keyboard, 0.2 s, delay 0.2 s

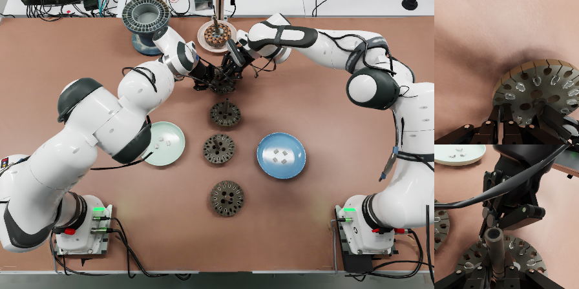R 21 987 681, -67 70 -23, -47 -16 87, 18. L -16 1003 643, 49 87 -4, 56 -29 78, 8. Camera 1043, 0 94 34, 100 0 0

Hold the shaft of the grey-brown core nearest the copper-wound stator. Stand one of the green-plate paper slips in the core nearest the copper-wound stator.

R> x18 L> x8
